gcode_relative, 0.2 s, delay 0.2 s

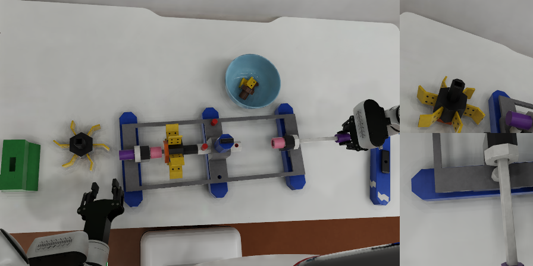R 330 -331 80, 0 8 -100, 100 6 1, 22. L 214 267 120, 82 -9 -56, 11 -95 31, 39. Camera 153 197 892, 23 -17 -96, -5 -98 17

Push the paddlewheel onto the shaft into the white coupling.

T1 G91 G1 X0.0 Y0.0 Z0.0 A0.0 B0.0 C0.0 S0.0
T2 G91 G1 X9.4 Y13.8 Z-12.8 A4.8 B-1.9 C-0.9 S39.3
